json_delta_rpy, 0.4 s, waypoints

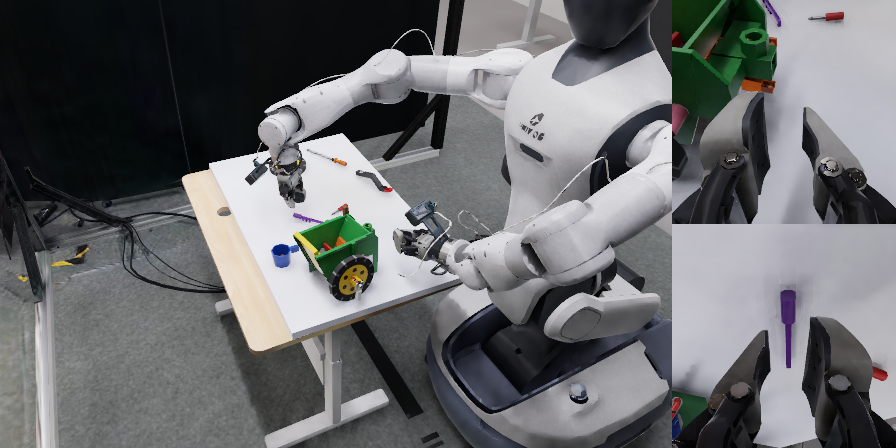R 483 -466 55, -7 7 -99, -75 -67 1, 20. L 322 -153 121, 33 -92 -22, -94 -34 2, 19. Camera 880 695 971, -32 -71 -63, -91 41 0

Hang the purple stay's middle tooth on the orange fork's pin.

{"right": {"position": {"x": -3.7, "y": 2.2, "z": -24.8}}, "left": {"position": {"x": 0.2, "y": 0.0, "z": 0.1}, "rotation": {"roll": 0.0, "pitch": 0.1, "yaw": 0.0}, "grip": 0.14}}
